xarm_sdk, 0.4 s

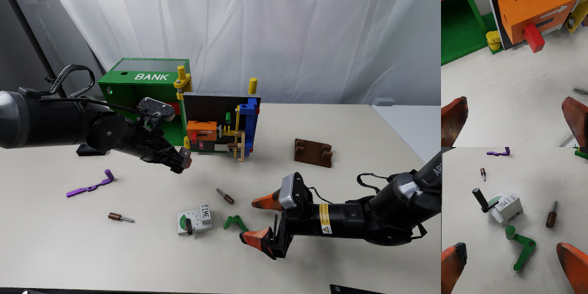R 188 -86 64, 25 83 -49, 86 -43 -28, 99. L 327 114 125, 52 -23 -82, -47 -88 -5, 99. Camera -14 -12 481, 72 0 -70, 0 -100 0
right.set_servo_cartesian([188.2, -85.6, 64.1, -150.6, -55.7, 38.7])
right.set_gripper_position(845)
left.set_servo_cartesian([326.8, 114.1, 125.4, -176.2, -34.3, -30.3])
left.set_gripper_position(846)

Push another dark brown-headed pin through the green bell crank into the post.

right.set_servo_cartesian([183.5, -85.6, 64.1, -149.7, -55.4, 38.0])
right.set_gripper_position(850)
left.set_servo_cartesian([314.3, 137.3, 118.9, -177.1, -30.7, -41.8])
